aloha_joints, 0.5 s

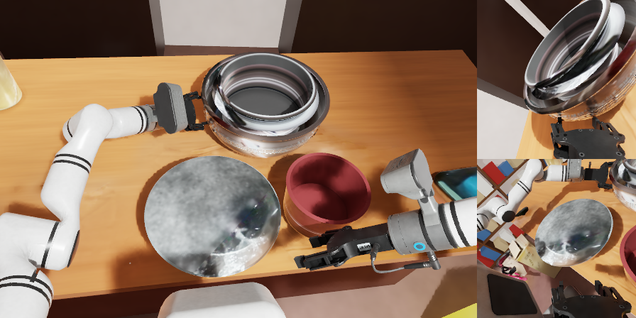R joints 18 65 -56 -118 -59 -101 196, 225 -147 167, 14 68 -72, 68 -59 -43, 61. L joints -67 -102 71 35 114 51 -75, 648 42 77, 64 -60 -48, -68 -16 -71, 62. Camera 17 18 686, 61 -8 -79, -5 -100 6
[-1.170, -1.786, 1.241, 0.606, 1.984, 0.886, -1.305, 1.00, 0.313, 1.139, -0.970, -2.064, -1.033, -1.759, 3.414, 0.99]

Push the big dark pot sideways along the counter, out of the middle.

[-1.278, -1.883, 1.300, 0.596, 2.099, 0.758, -1.461, 1.00, -0.040, 1.567, -0.906, -2.088, -0.974, -1.779, 3.167, 1.00]
